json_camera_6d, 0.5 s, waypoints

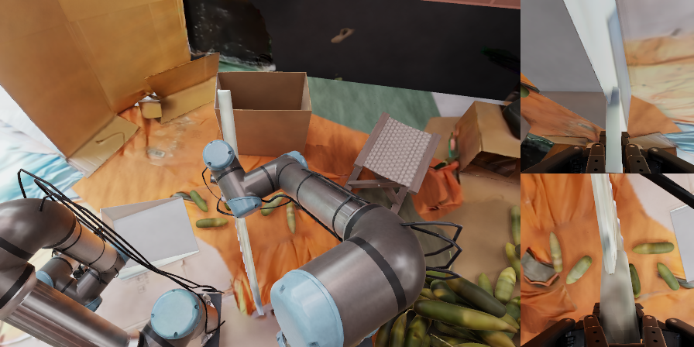R -81 34 1054, 6 26 96, -100 4 6, 40. L -589 206 1135, 3 -35 94, -97 20 10, 19. Camera 1239, -2 -51 -86
{"right": {"position": [-0.081, 0.034, 1.054], "rotation": [0.021, 0.966, -0.258, -0.998, 0.037, 0.057], "gripper": 0.040}, "left": {"position": [-0.589, 0.206, 1.135], "rotation": [0.224, 0.916, 0.333, -0.974, 0.201, 0.102], "gripper": 0.019}}

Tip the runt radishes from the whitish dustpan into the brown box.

{"right": {"position": [-0.084, 0.055, 1.089], "rotation": [0.038, 0.963, -0.266, -0.999, 0.047, 0.025], "gripper": 0.000}, "left": {"position": [-0.589, 0.206, 1.135], "rotation": [0.223, 0.916, 0.334, -0.974, 0.201, 0.102], "gripper": 0.000}}
